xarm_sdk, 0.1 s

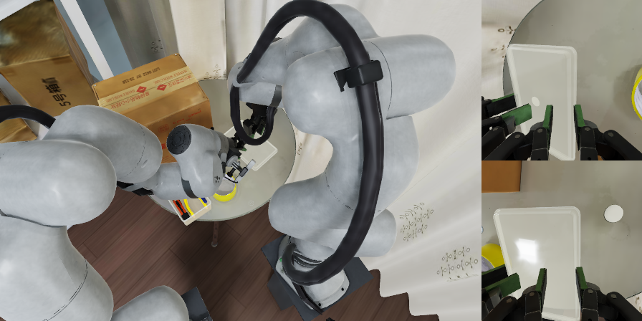R 395 -297 97, -6 25 -97, 22 -94 -26, 40. L 362 -219 93, 13 -54 -83, -20 81 -56, 30. Camera -84 33 988, 41 -24 -88, -50 -87 0
right.set_servo_cartesian([394.8, -296.8, 97.2, -165.0, -0.1, 13.2])
right.set_gripper_position(377)
left.set_servo_cartesian([362.2, -218.6, 93.3, -146.2, -0.2, -166.0])
left.set_gripper_position(278)

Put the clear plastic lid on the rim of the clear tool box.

right.set_servo_cartesian([361.5, -247.7, 111.9, -161.4, 0.6, 13.0])
right.set_gripper_position(373)
left.set_servo_cartesian([344.9, -196.5, 120.9, -145.7, -0.3, -167.0])
left.set_gripper_position(283)
